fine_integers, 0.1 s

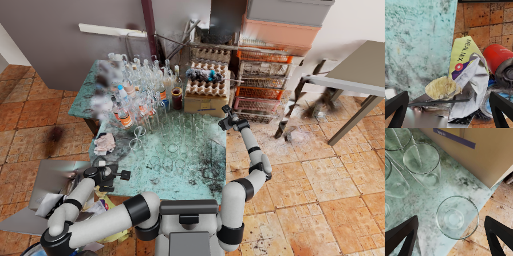R 643 -240 144, 58 36 -73, 53 -85 1, 74. L 241 384 197, 1 -1 -100, -100 2 -1, 89. Camera -185 5 1291, 56 -3 -83, -4 -100 1
64347,-23979,14394,-26427,-7691,-10425,7412,24058,38387,19658,21937,-22486,154,8886

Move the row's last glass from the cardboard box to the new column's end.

65678,-24189,13774,-26257,-7343,-10735,7526,24047,38376,19634,21935,-22483,157,8886
